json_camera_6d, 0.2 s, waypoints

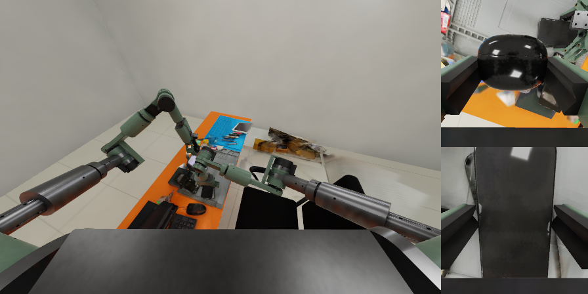R -78 248 794, 3 48 87, 99 7 -7, 70. L -152 14 735, 22 67 71, 3 72 -69, 60. Base. Camera 753, -1 -69 -73
{"right": {"position": [-0.078, 0.248, 0.794], "rotation": [0.097, -0.872, 0.480, 0.995, 0.069, -0.075], "gripper": 0.070}, "left": {"position": [-0.152, 0.014, 0.735], "rotation": [0.975, -0.170, -0.142, 0.026, 0.724, -0.690], "gripper": 0.060}, "base": [0.000, 0.000, 0.000]}

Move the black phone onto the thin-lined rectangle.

{"right": {"position": [-0.078, 0.248, 0.794], "rotation": [0.097, -0.873, 0.479, 0.995, 0.069, -0.075], "gripper": 0.060}, "left": {"position": [-0.151, 0.014, 0.735], "rotation": [0.975, -0.171, -0.140, 0.028, 0.724, -0.689], "gripper": 0.054}, "base": [0.000, 0.000, 0.000]}
